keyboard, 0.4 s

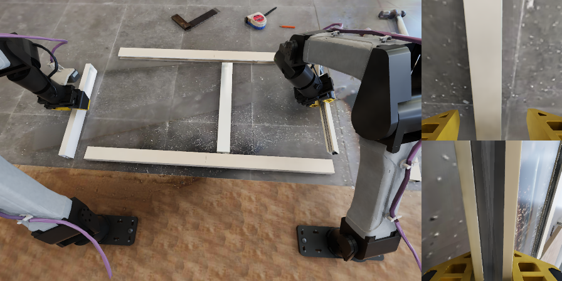R 345 517 336, 73 68 -7, 68 -74 -4, 18. L -458 524 331, 1 99 10, 100 -1 0, 50. Camera 566, -2 93 37, 100 3 0

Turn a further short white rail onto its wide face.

R> f15 x18 L> f12 w1 x5
